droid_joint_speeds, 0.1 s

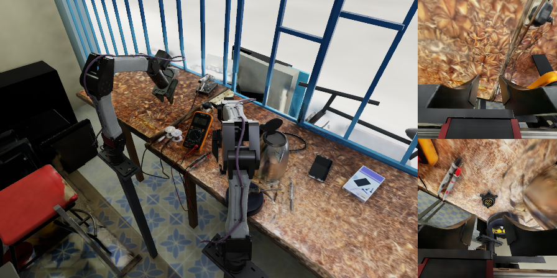R joints 43 115 94 -61 -1 2, 276 -60 85, 9 10 -99, 66 -75 -2, 69. L joints 10 92 69 -40 0 -6, 354 381 120, 46 8 -88, 26 -96 5, 50. Camera -278 -458 853, 54 48 -70, 67 -75 0

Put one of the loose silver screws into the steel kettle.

[0.00, 0.02, 0.02, -0.01, 0.00, 0.00, 0.20, 0.08, 0.31, -0.14, 0.34, -0.03, -0.03, 0.42]
